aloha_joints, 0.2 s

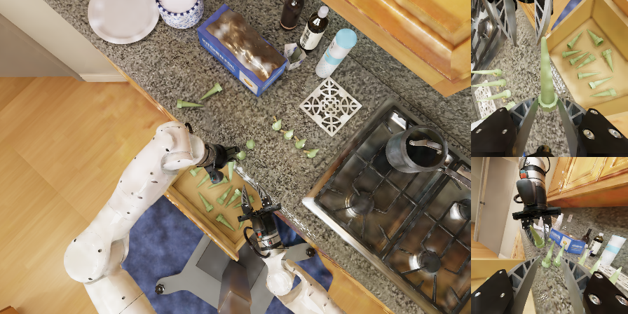R joints -41 -65 1 -105 33 5 -33, 446 218 85, 65 76 -2, 72 -61 34, 38. L joints 9 -20 -17 -78 -9 -37 -78, 491 319 79, 22 -38 -90, -66 62 -42, 30. Camera 397 250 952, 13 7 -99, 51 -86 0
[0.159, -0.353, -0.292, -1.364, -0.149, -0.643, -1.359, 0.35, -0.722, -1.142, 0.019, -1.827, 0.569, 0.091, -0.571, 0.44]

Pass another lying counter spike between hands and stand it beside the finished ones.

[0.182, -0.382, -0.283, -1.393, -0.261, -0.540, -1.369, 0.00, -0.720, -1.058, -0.034, -1.837, 0.430, -0.065, -0.542, 0.45]
